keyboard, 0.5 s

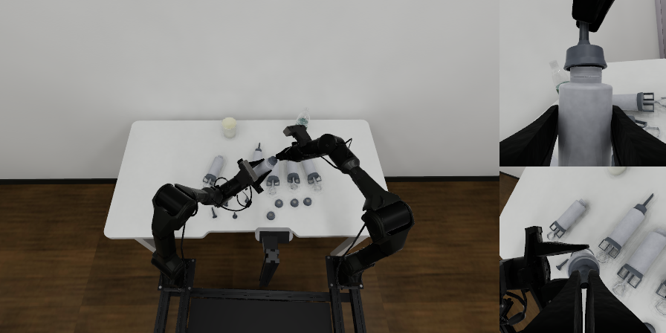R 110 815 508, -61 75 26, 75 44 49, 5. L 59 887 508, 79 9 61, 56 31 -77, 43. Camera 1079, 0 87 50, 100 0 0

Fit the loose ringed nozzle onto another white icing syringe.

R> a3 f5 x5 L> x12
